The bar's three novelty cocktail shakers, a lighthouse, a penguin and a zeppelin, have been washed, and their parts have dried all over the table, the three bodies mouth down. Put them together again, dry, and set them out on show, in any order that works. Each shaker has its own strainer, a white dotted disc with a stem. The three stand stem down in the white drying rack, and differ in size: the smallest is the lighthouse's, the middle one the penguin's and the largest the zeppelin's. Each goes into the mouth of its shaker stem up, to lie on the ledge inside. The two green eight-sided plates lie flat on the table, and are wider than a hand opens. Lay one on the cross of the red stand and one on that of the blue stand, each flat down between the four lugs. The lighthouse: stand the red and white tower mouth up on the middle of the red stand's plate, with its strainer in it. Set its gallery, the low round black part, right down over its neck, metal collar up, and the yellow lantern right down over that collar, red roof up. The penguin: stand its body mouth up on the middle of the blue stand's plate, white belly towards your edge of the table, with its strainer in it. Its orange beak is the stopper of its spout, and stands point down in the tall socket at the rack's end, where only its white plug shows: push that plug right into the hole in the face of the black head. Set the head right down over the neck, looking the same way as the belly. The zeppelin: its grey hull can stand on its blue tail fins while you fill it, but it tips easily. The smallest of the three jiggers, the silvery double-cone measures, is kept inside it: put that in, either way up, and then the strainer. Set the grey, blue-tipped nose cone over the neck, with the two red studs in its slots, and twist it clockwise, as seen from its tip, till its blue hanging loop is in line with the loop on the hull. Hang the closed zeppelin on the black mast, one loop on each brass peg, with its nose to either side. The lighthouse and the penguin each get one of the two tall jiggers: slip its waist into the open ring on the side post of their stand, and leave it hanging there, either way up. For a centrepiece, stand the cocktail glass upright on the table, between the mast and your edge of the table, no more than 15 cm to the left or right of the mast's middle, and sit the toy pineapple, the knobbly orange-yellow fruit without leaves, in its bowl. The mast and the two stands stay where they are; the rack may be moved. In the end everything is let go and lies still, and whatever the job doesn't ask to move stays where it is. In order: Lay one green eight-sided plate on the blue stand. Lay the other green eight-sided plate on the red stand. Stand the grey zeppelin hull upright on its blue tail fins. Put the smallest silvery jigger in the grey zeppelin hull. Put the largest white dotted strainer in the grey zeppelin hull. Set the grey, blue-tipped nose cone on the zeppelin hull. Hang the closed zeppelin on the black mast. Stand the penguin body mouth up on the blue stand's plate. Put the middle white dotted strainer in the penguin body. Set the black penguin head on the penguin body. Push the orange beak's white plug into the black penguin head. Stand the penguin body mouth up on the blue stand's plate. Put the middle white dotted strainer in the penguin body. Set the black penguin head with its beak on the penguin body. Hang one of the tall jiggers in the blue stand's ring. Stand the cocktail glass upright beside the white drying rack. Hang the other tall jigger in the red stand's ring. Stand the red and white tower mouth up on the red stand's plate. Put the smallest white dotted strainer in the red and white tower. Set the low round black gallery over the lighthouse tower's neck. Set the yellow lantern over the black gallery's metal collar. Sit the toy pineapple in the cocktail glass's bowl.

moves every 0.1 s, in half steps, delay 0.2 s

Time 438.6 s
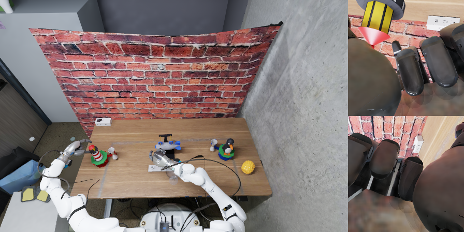C549 R475765401499540592591538484067e580763303 L346774417559576526459501591068e373731309

R616540524489514494505 L500452490497504504500
R615540517489514494506 L536460501497508493500
R617542516489514494500 L560452514499508484500
R614542511489514494505e554460464 L590464520497512477500
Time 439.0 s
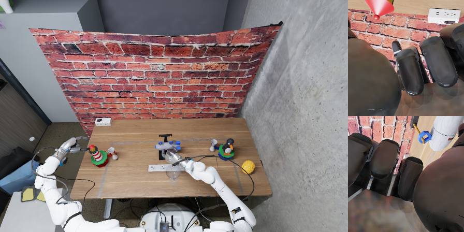C549 R497772406510546588591532473073e589758297 L347761417562574526460502591068e370732302

R616542509491514492500e552458464 L605472524495516473500
R617540506491514492506 L615484517494518468500
R616542501489514494505 L614490513491516465500
R616542499491514492505 L614508501485516464500
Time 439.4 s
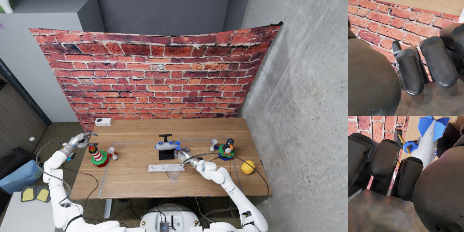C549 R519780407520551584589526463080e598752290 L368755421578560516471513595068e372737300

R617540497491514492500 L613520495481516461500
R616542491491514494506 L611532486478516457500
R616542491493514494500e530456463 L608538481475514454500
R615542487491512492505e528456465 L605544476471514453500
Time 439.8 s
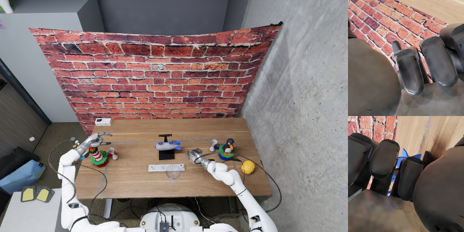C549 R542787407529555578587520454086e604745283 L392758420594535499489532594068e376745300

R616544483491512492500 L605544475471514451500
R616542481493514493500 L604542470469514451500
R617542479493514493500 L605542466467516450500
R615540477491514492500 L603540464465516450500
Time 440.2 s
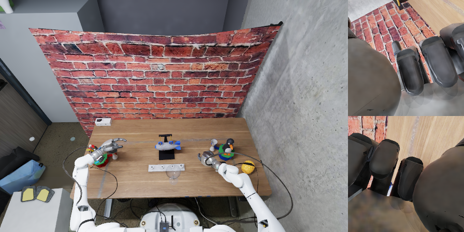C549 R564794405538557573583514446091e608739276 L414766414599497485514552584068e383755298

R615538477493514493500 L603540464465514450500
R615538475493512493500 L602538460465516452500
R616538473493512493500 L603538456463518454500
R616534473495514493500 L601536453461518453500
